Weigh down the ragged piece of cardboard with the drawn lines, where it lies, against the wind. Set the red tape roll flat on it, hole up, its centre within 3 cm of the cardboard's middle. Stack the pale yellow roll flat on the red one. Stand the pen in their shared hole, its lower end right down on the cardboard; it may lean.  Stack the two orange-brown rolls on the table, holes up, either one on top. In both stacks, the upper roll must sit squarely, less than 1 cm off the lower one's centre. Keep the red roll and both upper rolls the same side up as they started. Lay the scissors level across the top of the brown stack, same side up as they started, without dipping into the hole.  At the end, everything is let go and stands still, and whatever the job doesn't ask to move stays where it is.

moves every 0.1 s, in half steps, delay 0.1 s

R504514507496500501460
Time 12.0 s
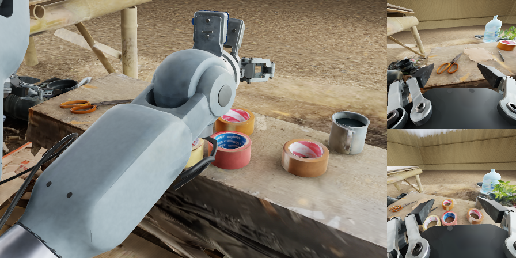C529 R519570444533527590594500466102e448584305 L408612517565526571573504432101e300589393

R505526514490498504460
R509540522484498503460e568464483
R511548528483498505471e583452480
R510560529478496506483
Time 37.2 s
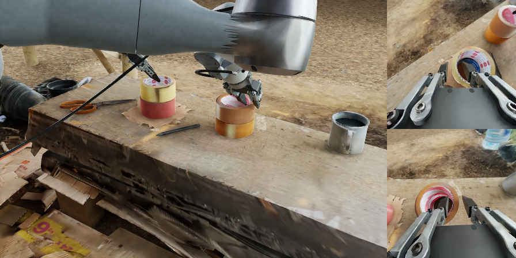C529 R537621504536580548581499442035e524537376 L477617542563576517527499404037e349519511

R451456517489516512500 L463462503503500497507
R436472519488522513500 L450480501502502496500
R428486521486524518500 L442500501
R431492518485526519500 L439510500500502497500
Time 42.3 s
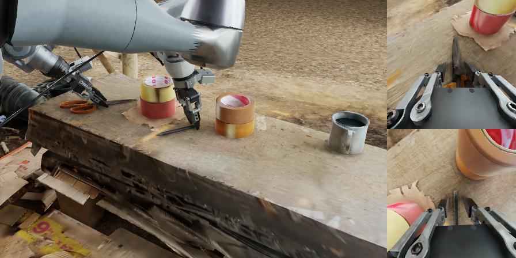C529 R500642510517598505543497410035e507549413 L437639545570569519525500403045e319528506

R500500500
R500500500
hold
hold
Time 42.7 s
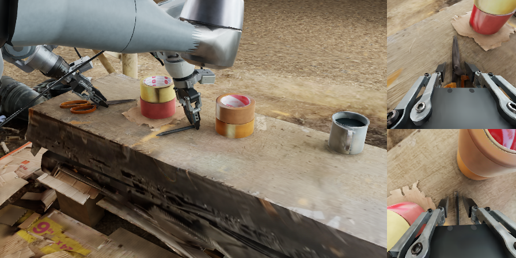C529 R500642511517598505543497410035e507549414 L437639545570569519525500403045e319528506

R501502499500500500465 L500500500500500500460
R501502499500500500465 L500500500500500500460
R501500499500500500476 L500502500500500500466
R501500499500500500492 L500500500500500500482
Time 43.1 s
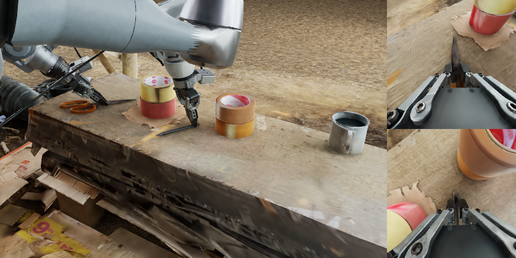C529 R500642511517598505543497410008e507549414 L437639545570569519525500403018e319528506

R501500499500500500492 L500500500500500500482
R501500499500500500492 L500500500500500500482
R500482500 L500482500
R500462500 L500464500
R501444504 L503442500
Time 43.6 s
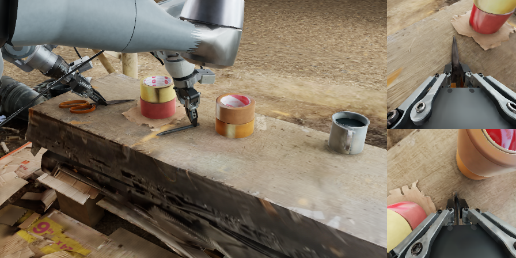C529 R500639510517599504543497410008e508548414 L436638545569570518526500403018e318527505

R501440504 L508432501
R500444503 L510434499
R501448501 L510440499
R501468501 L509462498
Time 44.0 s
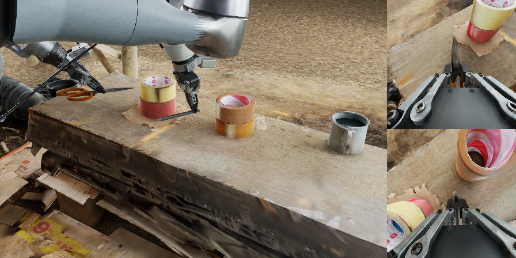C529 R500630511517599504543497410008e509544413 L436628545569570519526500403018e314524504

R500486503 L507478499e490504495
L504492499e495508497
L504494499
L504494499
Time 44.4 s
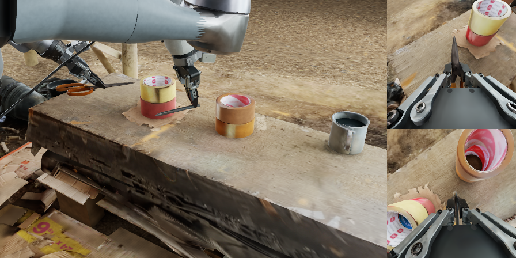C529 R501627511517598505543497410008e509543413 L437625545570569519526500403018e313523503

L504492499
L504494499
L503494500
hold
hold
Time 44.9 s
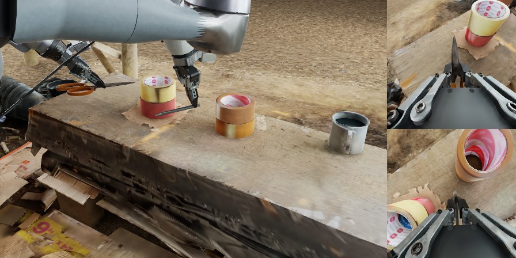C529 R501627511517598505543497410008e509543413 L437625545570569518525500403018e313523503

hold
hold
R498482507506496495492
R495466515512492489492
R491446524518486481492
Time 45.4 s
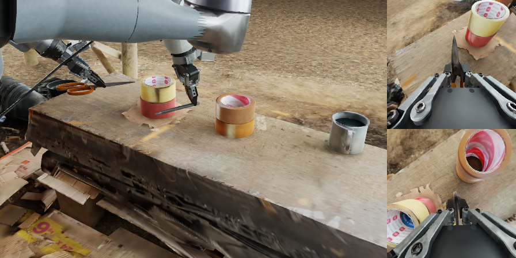C529 R500624512519598508544498410008e510542413 L437625545570569519525500403018e312523503

R488436529523484477492
R482430534524480476492
R481430536524480476492
R479434537524480476492e507454499
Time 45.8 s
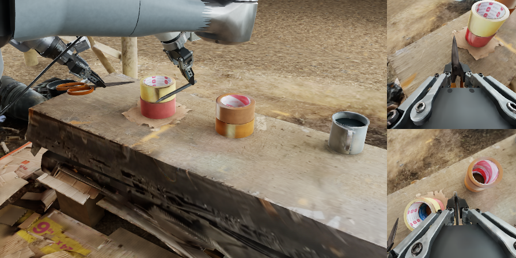C529 R498611519533591526554504416008e512537411 L437625545570569519525500403018e312523503

R478438538526480475492e505452503
R481444538524480473492
R475454538523482474492
R472462541523482474492
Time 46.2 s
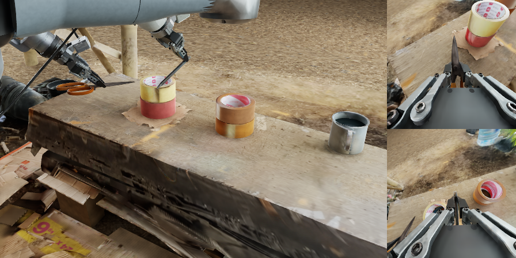C529 R494598527544577546566508425008e513530411 L437625545570569519525500403018e312523503

R468468542523480474492
R469476541523480474492
R469480541523480474492
R466486540523480474492e486500520
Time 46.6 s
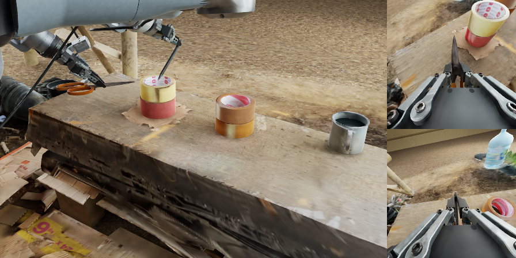C529 R489590536549558565576507436008e511530414 L437625545570569519525500403018e312523503

R468492539523482474492
R471502534520484477492
R475514530517486480492
R484538515511490488492
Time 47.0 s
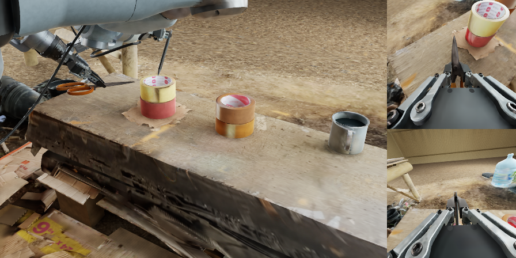C529 R482587544548537579585503447008e508531418 L437625545570569519525500403018e312523503

R487554503506494492492
R493568493
R492572488e490558495
R499550490e496546490
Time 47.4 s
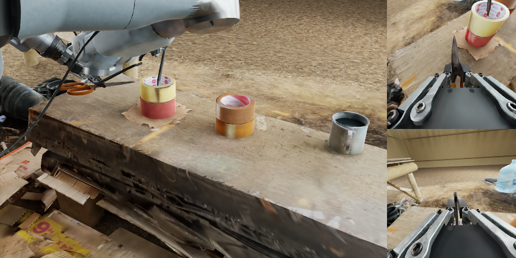C529 R479596545547531583587501451008e506537420 L437625545570569519525500403018e312523503

R502544490
R503536492
R499544490
R498530494
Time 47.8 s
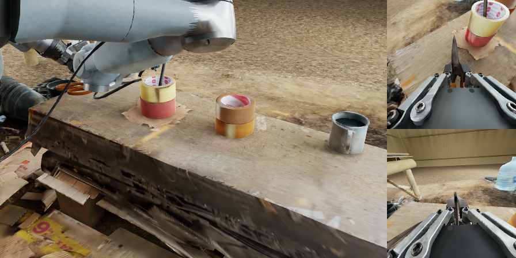C529 R478605543547531583587501450008e505545419 L437625545570569519525500403018e312523503

R499522496e498524491
R496520496e498526491
R499524493
R503518495
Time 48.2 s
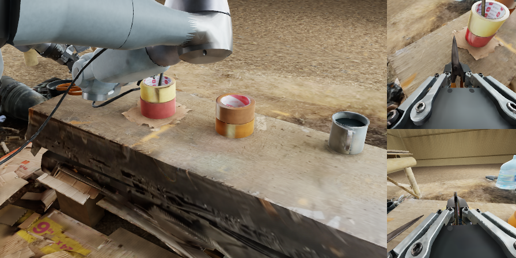C529 R477609542547531583587501450008e504549418 L437625545570569519525500403018e312523503

R502514496
R499516496
R499518496
R499514496
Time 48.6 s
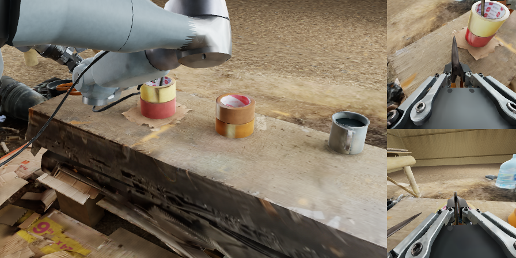C529 R477611541547531582587501450008e504550418 L437625545570569519525500403018e312523503

R499510499500500500526e499514493
R497504500500500500526e499512493
R501504499499500501522
R504502499500500500507
